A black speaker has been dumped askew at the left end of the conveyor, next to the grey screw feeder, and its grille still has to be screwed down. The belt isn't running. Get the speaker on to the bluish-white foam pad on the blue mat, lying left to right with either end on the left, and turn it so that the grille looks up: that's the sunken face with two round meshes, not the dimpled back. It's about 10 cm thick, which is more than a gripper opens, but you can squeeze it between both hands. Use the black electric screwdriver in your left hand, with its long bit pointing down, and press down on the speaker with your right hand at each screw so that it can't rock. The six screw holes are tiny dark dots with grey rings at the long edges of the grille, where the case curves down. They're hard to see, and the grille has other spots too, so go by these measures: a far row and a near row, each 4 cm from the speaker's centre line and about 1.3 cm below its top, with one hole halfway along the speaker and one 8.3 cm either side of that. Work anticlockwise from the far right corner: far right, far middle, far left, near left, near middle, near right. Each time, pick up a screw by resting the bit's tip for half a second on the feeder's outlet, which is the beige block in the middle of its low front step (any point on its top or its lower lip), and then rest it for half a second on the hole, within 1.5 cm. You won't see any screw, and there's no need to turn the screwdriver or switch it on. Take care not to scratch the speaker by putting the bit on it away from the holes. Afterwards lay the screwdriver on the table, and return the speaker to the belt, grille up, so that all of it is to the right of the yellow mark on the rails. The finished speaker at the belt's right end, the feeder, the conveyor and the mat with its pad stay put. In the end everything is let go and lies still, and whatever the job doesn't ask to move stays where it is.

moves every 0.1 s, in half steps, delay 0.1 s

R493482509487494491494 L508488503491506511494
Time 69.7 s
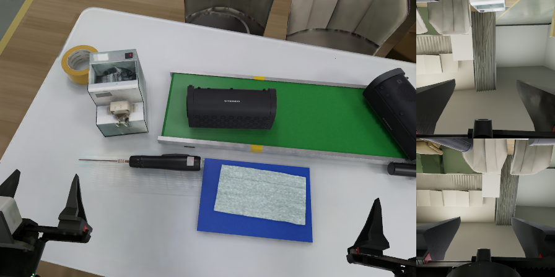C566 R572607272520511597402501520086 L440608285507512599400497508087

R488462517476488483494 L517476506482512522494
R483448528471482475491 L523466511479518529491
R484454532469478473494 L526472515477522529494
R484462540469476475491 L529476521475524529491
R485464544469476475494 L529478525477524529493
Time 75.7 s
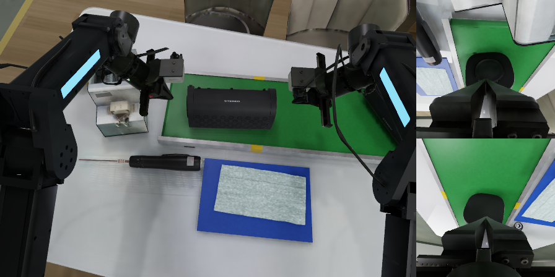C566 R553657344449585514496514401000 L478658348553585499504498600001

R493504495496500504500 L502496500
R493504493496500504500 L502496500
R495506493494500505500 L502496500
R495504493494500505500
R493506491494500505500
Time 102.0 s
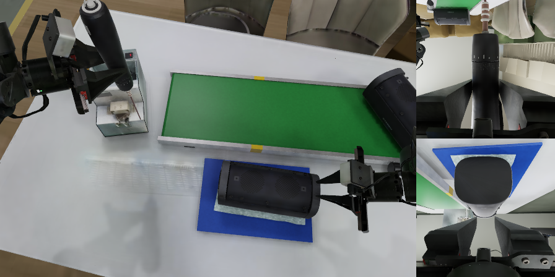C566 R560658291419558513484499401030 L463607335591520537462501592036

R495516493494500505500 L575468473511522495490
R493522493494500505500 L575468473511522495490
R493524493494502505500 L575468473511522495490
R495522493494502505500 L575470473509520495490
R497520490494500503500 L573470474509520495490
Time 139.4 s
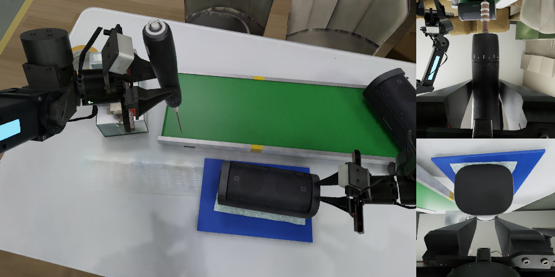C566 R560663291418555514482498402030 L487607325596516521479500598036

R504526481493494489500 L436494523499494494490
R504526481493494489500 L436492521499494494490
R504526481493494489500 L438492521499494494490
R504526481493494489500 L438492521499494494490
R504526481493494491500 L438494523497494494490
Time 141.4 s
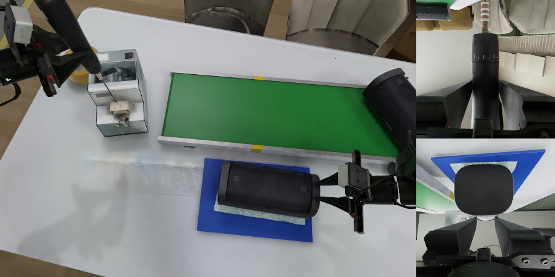C566 R560663291418556514482499402030 L445609347587514547453501588036

R504526481493494491500 L508508497
R504526481493494491500 L504500498
R504526481491494491500 L502498496
R504526481491494491500 L502498496
R504526481491494489500 L502498496
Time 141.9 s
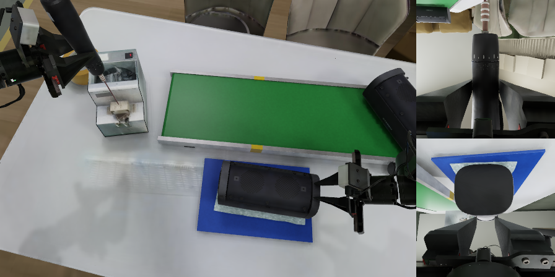C566 R560663291418556514482499402030 L446611347587515547452501588036

R504526481491494489500 L502498496
R504526481493494489500 L502498496
R504526481493494489500 L502498496
R504526481493492489500 L502498496
R504526481493492491500 L502498496
R504526481491494491500 L502496496
R504526481491494491500 L502496496
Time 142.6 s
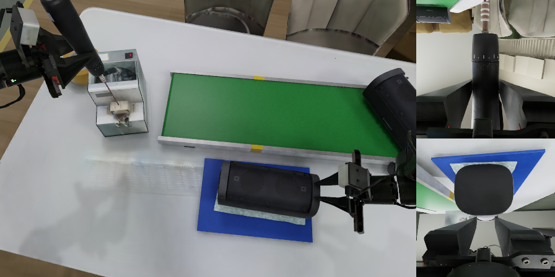C566 R560663291418556514482498402030 L446611347587515547452502588036

R504526481493494489500 L502496498
R504526481493494489500 L500496498
R504526481493494489500 L500496498
R504526481493494489500 L500496498
R504526481493494491500
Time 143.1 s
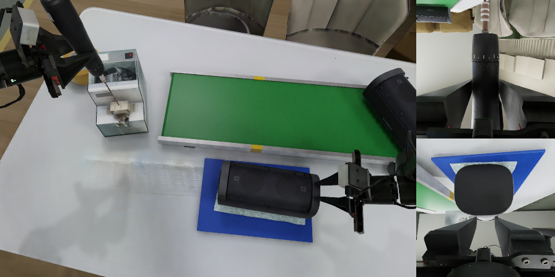C566 R560663291418556514482499402030 L446611347587515547453502588036

R504526481493494491500 L502498498500502500490
R504526481491494491500 L502500500502500502490
R504526481491494491500 L506508503501498506490
R504526481491494491500 L511516505501498508490
R504526481493494489500 L509524505497496508490
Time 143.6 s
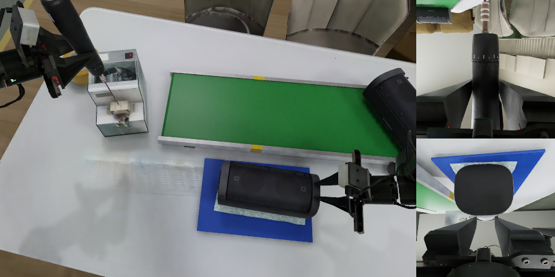C566 R560663291418556514482498402030 L446611347587516546453500588036

R504526481493494489500 L505526506495496507490
R504526481493494489500 L498524504494494505490
R504526481493494491500 L498522504494494503490
R504526481493494491500 L498518504494494503490
R504526481491494491500 L498520504494494503490
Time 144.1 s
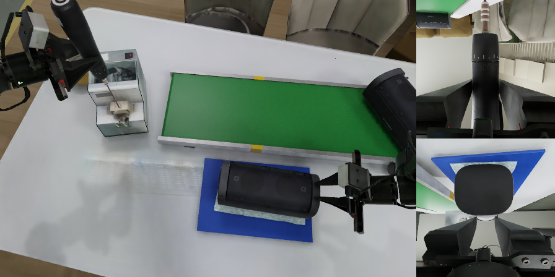C566 R560663291418556514482499402030 L447614347586519547452501588036

R504526481491494491500 L498522504492494503490
R504526481491494489500 L498524504492494503490
R504526481493494489500 L498522502494494503490
R504526481493494489500 L498518504494496503490
R504526481493494489500 L498500502500498502490
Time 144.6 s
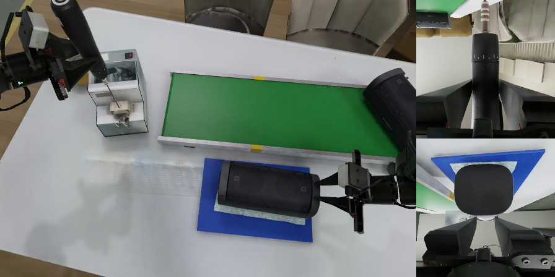C566 R560663291418556514482498402030 L447614348586519547452501588036

R504526481493494489500 L498482500504500500490
R504526481493494491500 L509462489504504500490
R504526481493492491500 L524442479504506498490
R504526481491494491500 L544450465502510498490
R504526481491494489500 L559472453500514496490
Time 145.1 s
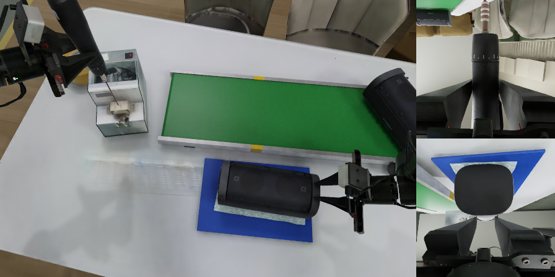C566 R560663291418556514482498402030 L449608346587518546453499588036

R504526481493494489500 L563494451496514496490
R504526481493494489500 L559498451496512496490
R504526481493494489500 L557492453500512496490
R504526481493494489500 L557492453502512498490
R504526481493492491500 L559492453500514498490
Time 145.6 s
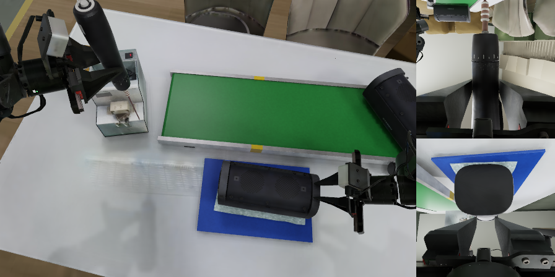C566 R560663291418556514482499402030 L463607335592517536463503593036

R504526481493492491500 L559492453500514496490
R504526481491494491500 L559494453500512496490
R504526481491494489500 L557494453500512496490
R504526481491494489500 L557492455500512498490
R504526481493494489500 L557492455500512498490
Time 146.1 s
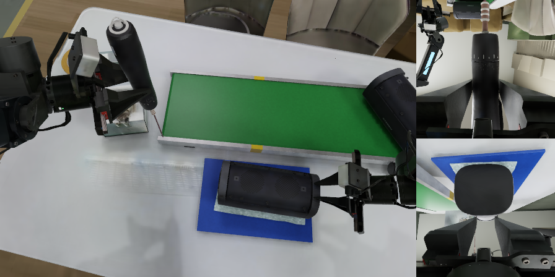C566 R560663291418555514482498402030 L477606324595515526473505596036

R504526481493494489500 L557496455500510498490
R504526481493494489500 L556496457500510498490
R504526481493494489500 L556496459500508498490
R504526481493494491500 L556496461500506498490
R504526481493494491500 L556498461500506500490
